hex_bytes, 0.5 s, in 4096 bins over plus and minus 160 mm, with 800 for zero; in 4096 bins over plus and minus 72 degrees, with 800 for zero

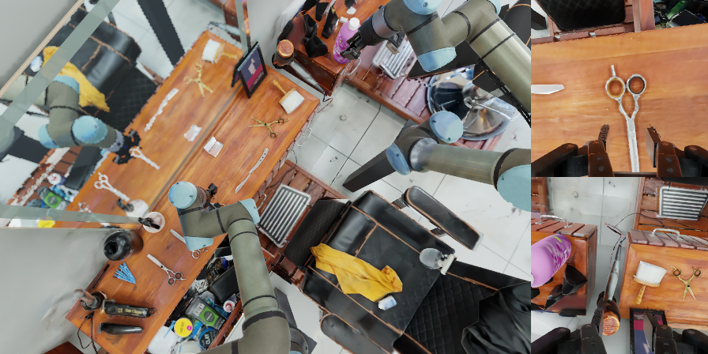R 258 873 579, -31 93 20, -49 2 -87, 45. L -220 1154 126, 4 100 5, -65 6 -76, 41. Camera 1221, 0 98 19, 100 0 0

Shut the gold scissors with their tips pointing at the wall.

6F1C7FD347E28E374A7BC9BB6E673E9D66B7D3F8B3
